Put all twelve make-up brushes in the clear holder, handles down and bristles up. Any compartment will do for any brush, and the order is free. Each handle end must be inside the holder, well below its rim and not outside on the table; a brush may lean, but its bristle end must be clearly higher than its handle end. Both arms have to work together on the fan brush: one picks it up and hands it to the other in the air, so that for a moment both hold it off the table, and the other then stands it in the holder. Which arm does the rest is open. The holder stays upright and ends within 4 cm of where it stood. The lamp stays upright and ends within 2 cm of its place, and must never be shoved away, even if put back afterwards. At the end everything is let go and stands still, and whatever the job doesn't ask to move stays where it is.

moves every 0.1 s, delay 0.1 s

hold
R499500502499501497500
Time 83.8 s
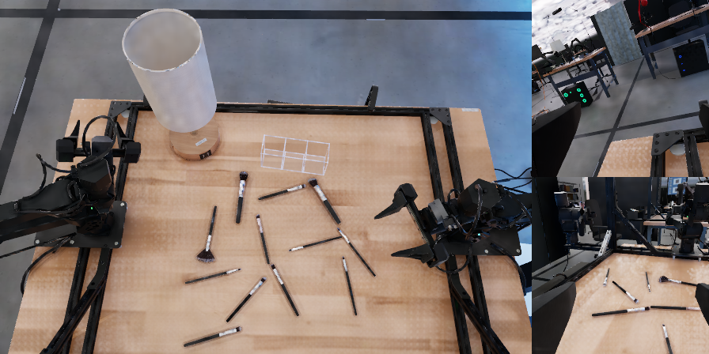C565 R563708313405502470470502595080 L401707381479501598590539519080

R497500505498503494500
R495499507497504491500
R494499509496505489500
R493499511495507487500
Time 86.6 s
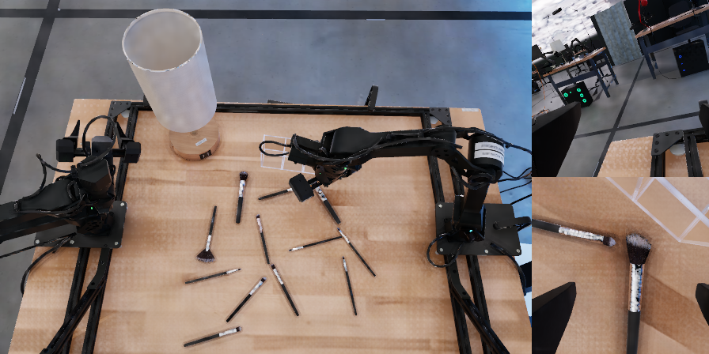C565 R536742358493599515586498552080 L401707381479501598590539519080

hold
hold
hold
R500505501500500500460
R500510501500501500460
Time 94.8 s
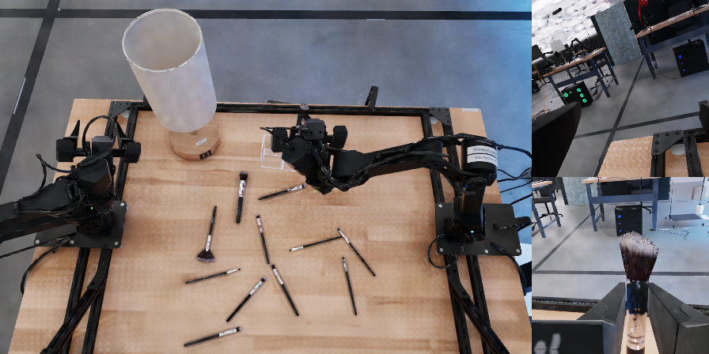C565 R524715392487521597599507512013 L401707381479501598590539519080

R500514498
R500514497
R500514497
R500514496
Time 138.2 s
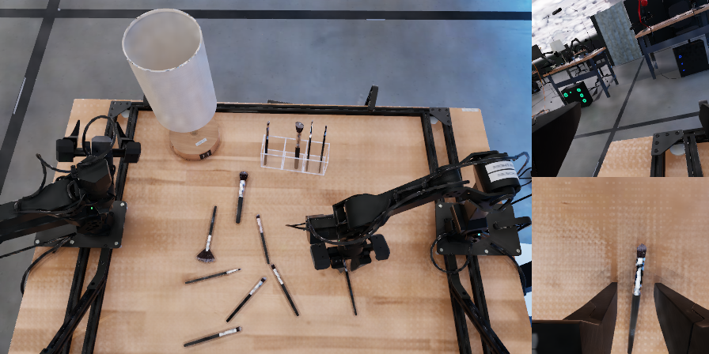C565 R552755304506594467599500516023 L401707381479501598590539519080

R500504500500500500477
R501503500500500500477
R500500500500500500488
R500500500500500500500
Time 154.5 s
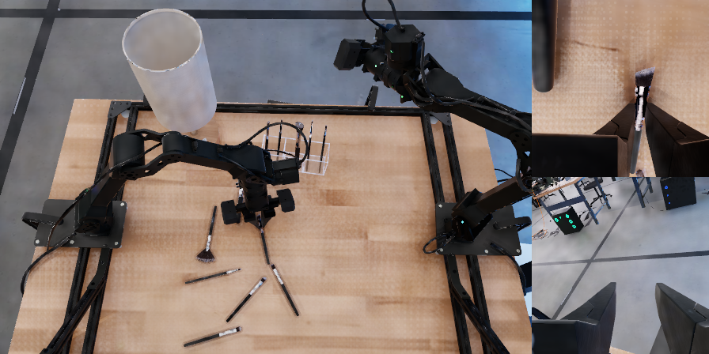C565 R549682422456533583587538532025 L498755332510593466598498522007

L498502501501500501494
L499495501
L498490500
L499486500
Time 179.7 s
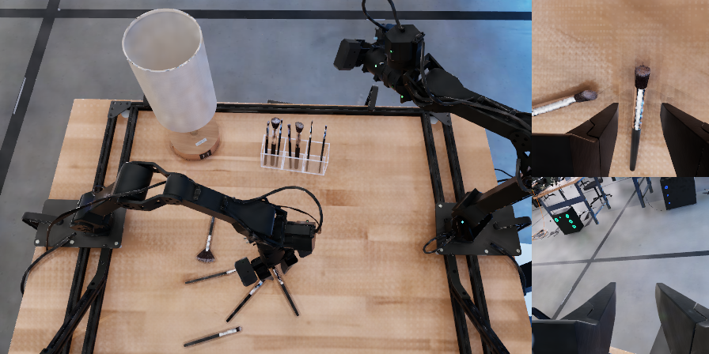C565 R549682422455533583587538532025 L510754300516594469589499546028

L500504500500500500472
L500501500500500500472
L499501500500500501484
L499501500500500500494
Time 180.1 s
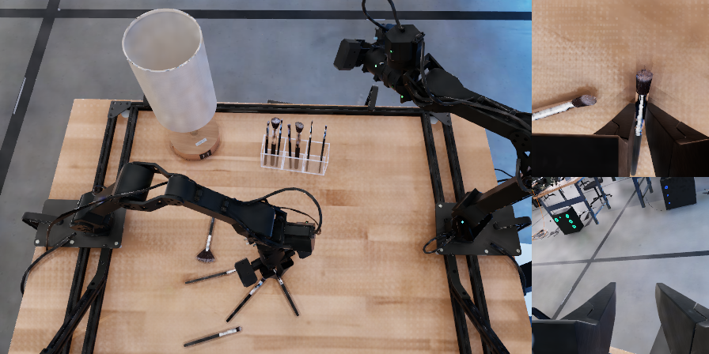C565 R549682422455533583587538532025 L510755300516594469589500546007

L499501500500500500494
L499501500500500501494
L500495500
L499489500
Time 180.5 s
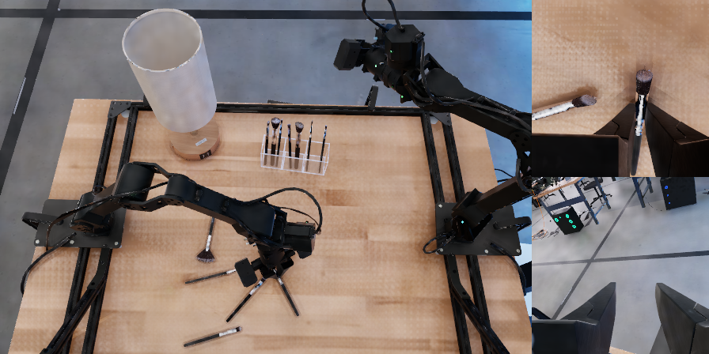C565 R549682422455533583587538532025 L509755300516594469589500546007

L499485500500502500494
L500484500500504499494
L500484500500509499494
L500484500500513499494
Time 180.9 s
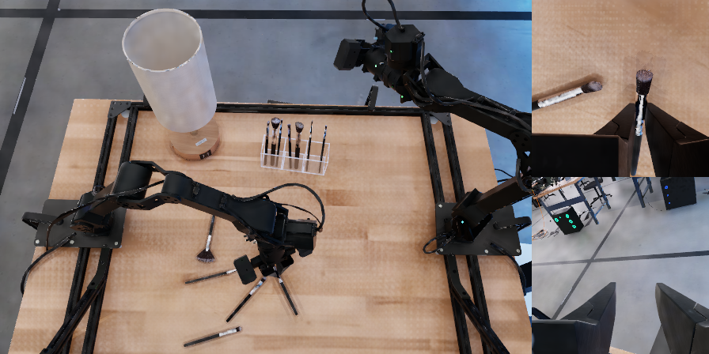C565 R549682422455533583587538532025 L509750300514594469591500542007

L500484500501517499494
L500485500501519500494
L499485499500520500494
L499485499500520500494
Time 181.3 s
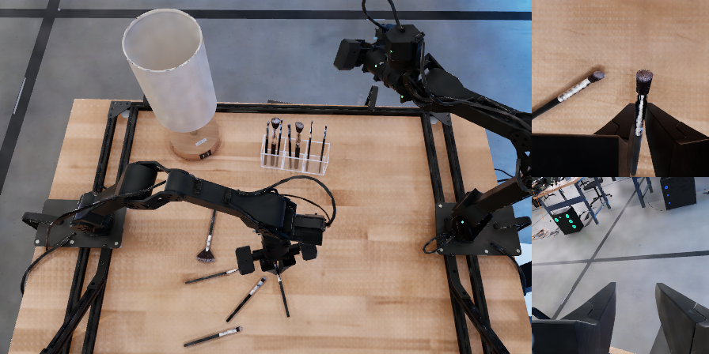C565 R549682422455533583587538532025 L509743300505594466599500516007

L500491500500512499494
L500496500500504499494
hold
hold
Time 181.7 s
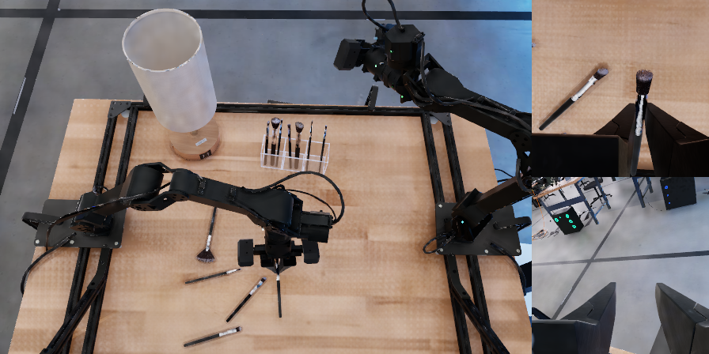C565 R549682422455533583587538532025 L509741300502594466600500505007

hold
L503498503501500498494
L508497514505502495494
L515495529510505490494
L522491546515507485494
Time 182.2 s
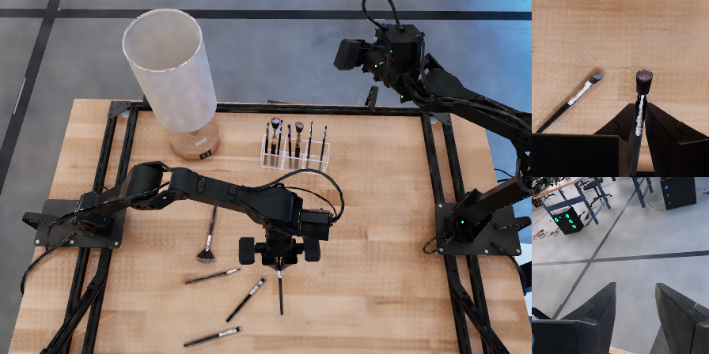C565 R549682422455533583587538532025 L511740305507596471600493502007

L526486559521508482494
L527480570526508482494
L524474579530508484494
L520468585532507486494
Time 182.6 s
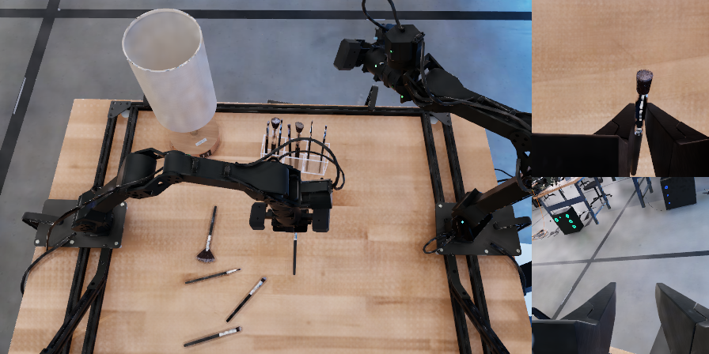C565 R549682422455533583587538532025 L521735327526597496596474486007

L513462588534505489494
L505458587535502492494
L497456584535500496494
L491456575532498500494
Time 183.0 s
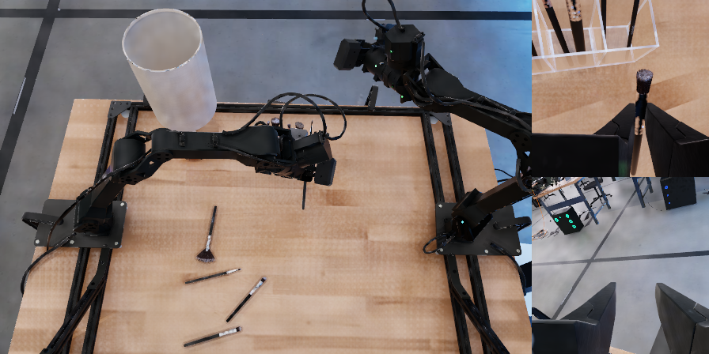C565 R549682422455533583587538532025 L526718366541581541589473464007

L486459565528497502494
L485464552522496503494
L486473538516496503494
L491482522510497502494
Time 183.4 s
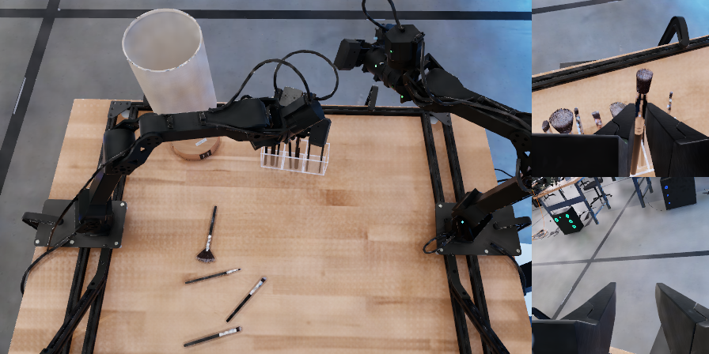C565 R549682422455533583587538532025 L521704388536565566591489461007

L496492509504499500494
L499498502
hold
hold
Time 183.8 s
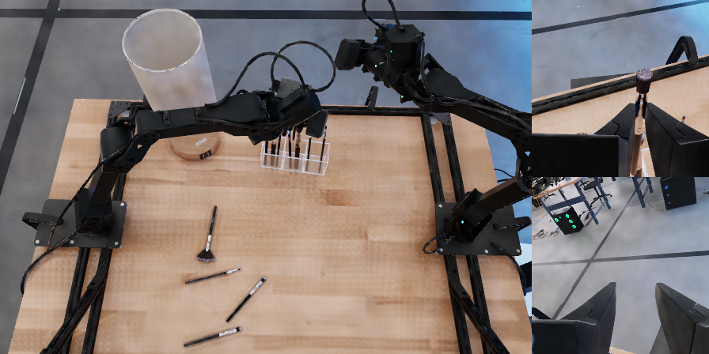C565 R549682422455533583587538532025 L520703390536563569592490461007

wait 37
L500506500
L501510499
L500514500
L499513500
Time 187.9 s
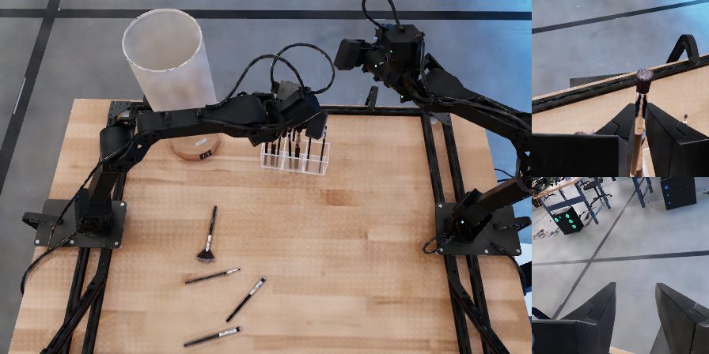C565 R549682422455533583587538532025 L520705390536563569592490461007

L499514499
L498514499
L497513499
L497513499
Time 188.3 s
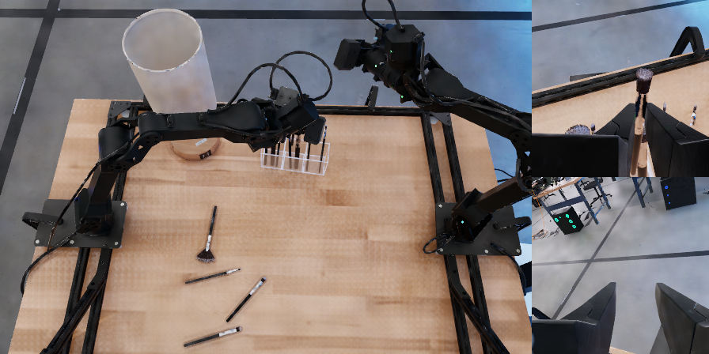C565 R549682422455533583587538532025 L519711390536563569592490461007

L497513499
L497514498
L499513497
L499513497
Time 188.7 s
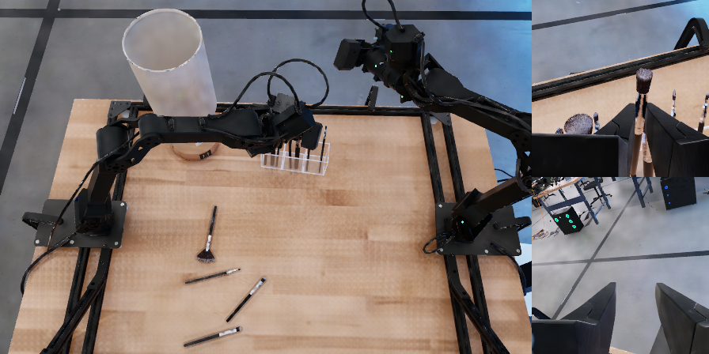C565 R549682422455533583587538532025 L518716389536563569592490461007

L499512496
L499514496
L500513496
L500512496
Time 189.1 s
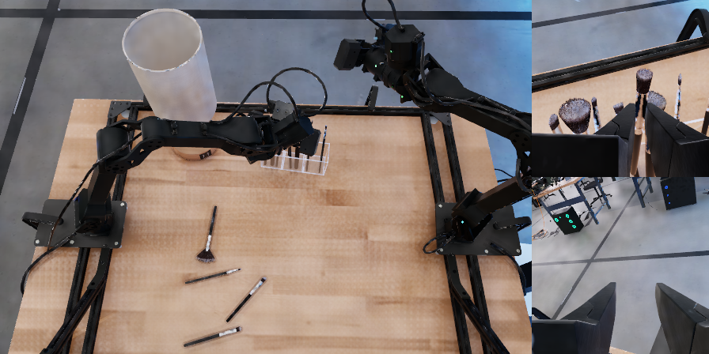C565 R549682422455533583587538532025 L518720388536563569592490461007

L500508497
L499506499
L500507498
L499505499500500500515
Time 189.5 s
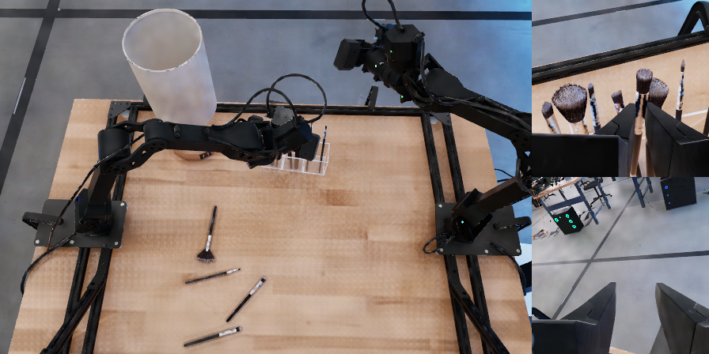C565 R549682422455533583587538532025 L518723387536563569592490461007

L499503499500500501515
L500501499500500500513
hold
hold
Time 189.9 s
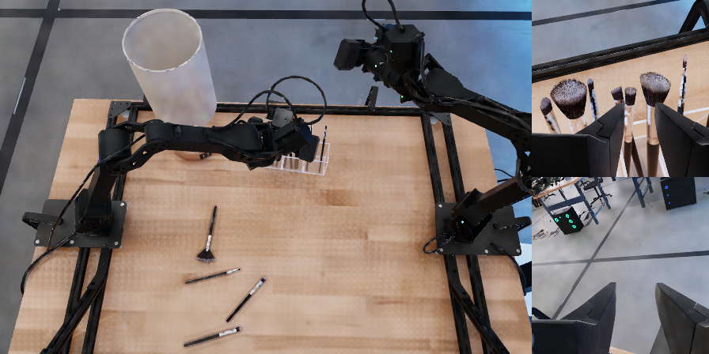C565 R549682422455533583587538532025 L518724386536563569592490461020

hold
hold
L498496498
L497491494
L496489492
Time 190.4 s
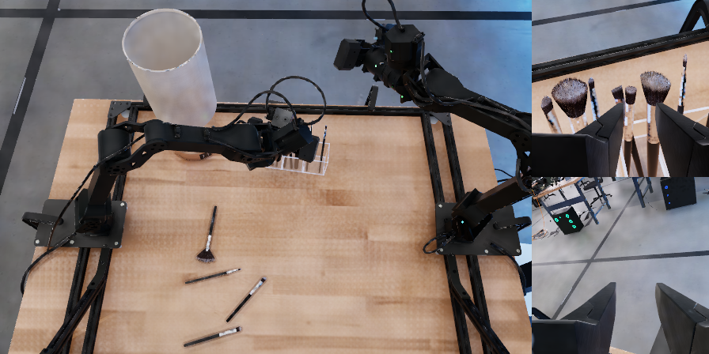C565 R549682422455533583587538532025 L517722385536563569592490461021

L497487492
L496488492
L497488492
L498493495
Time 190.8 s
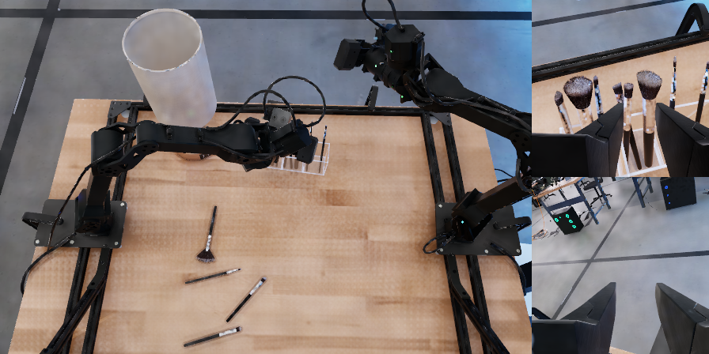C565 R549682422455533583587538532025 L516718383536563569592490461021

L499497499
hold
hold
hold
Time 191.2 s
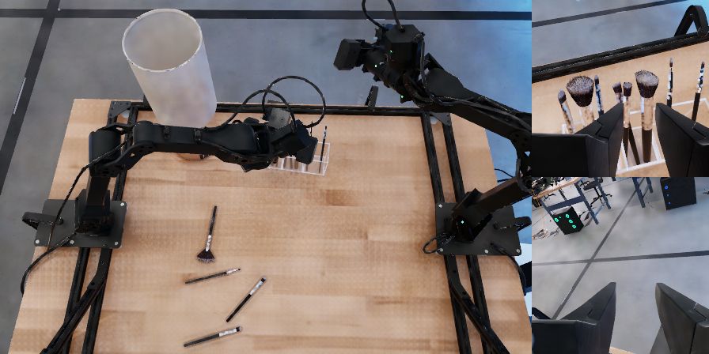C565 R549682422455533583587538532025 L516717382536563569592490461021

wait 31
L501505493498502503500
L503517474494509509500
L503533448489519516500
L497546423484527523500
L484553406480532529500
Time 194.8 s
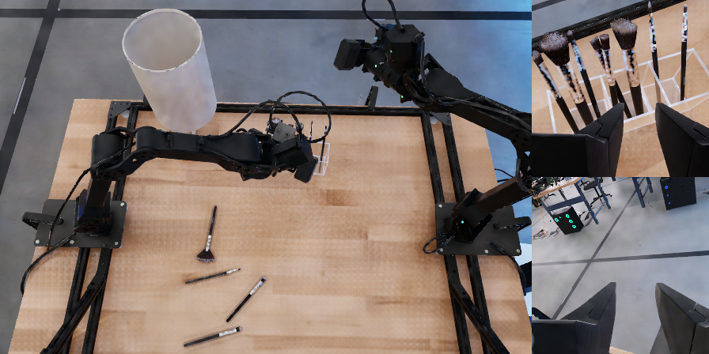C565 R549682422455533583587538532025 L516728364536578551582500443021

L468551397478534532500
L453544397477533534500
L442534403477530534500
L437522415479526532500
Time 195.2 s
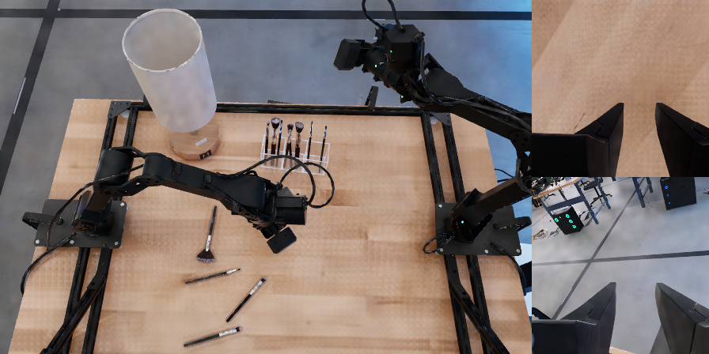C565 R549682422455533583587538532025 L498745323508599512546507412021

L441511432482520528500
L452504451487515522500
L470501471492509513500
L488500489497503505500
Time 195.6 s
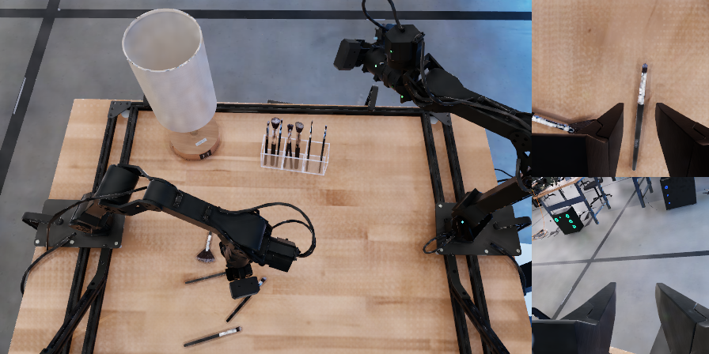C565 R549682422455533583587538532025 L479747302478597494525500403021

L497500499
hold
hold
hold
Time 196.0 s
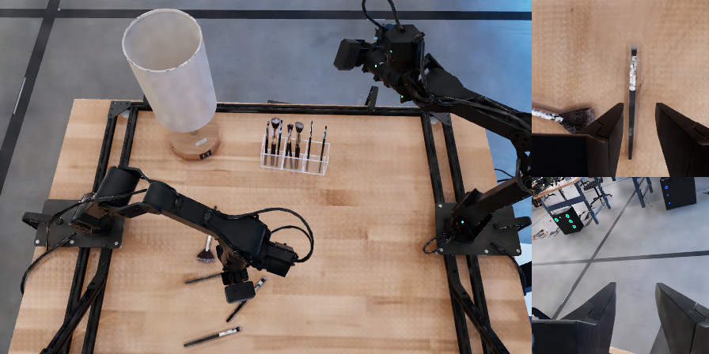C565 R549682422455533583587538532025 L478747302477597493525499403021

L500506501
L501510502
L500513502
L500513502501500500500
L500514501
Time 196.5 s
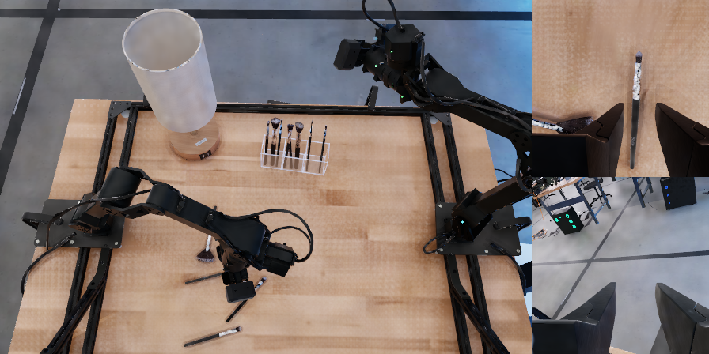C565 R549682422455533583587538532025 L478751302477597494525500403021

L500513501
L500511500
L500508500
L500504500500500500479
